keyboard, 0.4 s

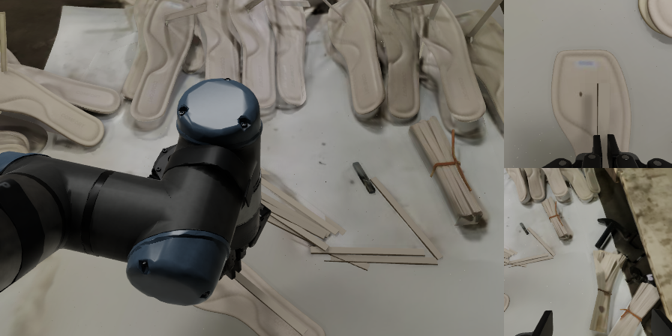R 358 349 149, 11 88 46, 97 0 -24, 88. L -31 703 342, 0 100 0, 67 0 74, 10. Camera 765, 0 81 58, 100 0 0

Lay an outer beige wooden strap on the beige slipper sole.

L> a5 f18 w7 x10
